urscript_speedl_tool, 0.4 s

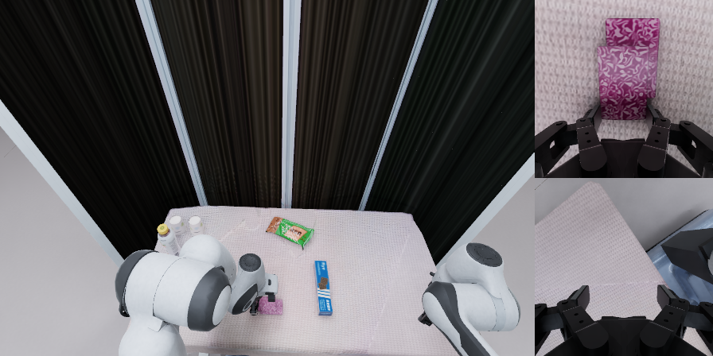R 474 905 320, 0 100 0, -59 0 -80, 81. L -64 1135 424, 0 100 0, -3 0 -100, 53. Camera 1151, -1 72 70, 100 2 0

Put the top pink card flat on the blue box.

speedl(in_tool([0.000, 0.000, 0.000, 0.00, 0.00, 0.00]), a=5) # right
rq_move(13) # right
speedl(in_tool([0.000, 0.004, -0.121, -0.01, 0.00, 0.00]), a=5) # left
rq_move(96) # left
